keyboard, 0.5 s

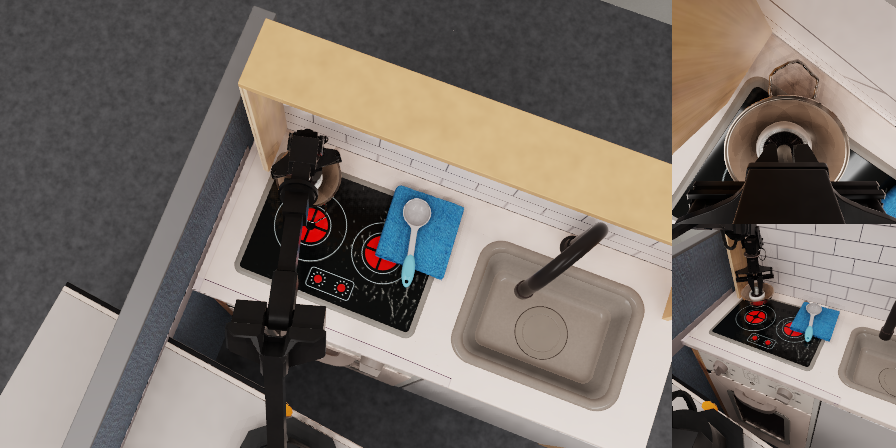R -41 1223 332, 1 100 1, 97 -1 25, 11. Camera 1270, 0 98 21, 100 0 0

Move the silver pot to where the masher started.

> d1 w1 z18
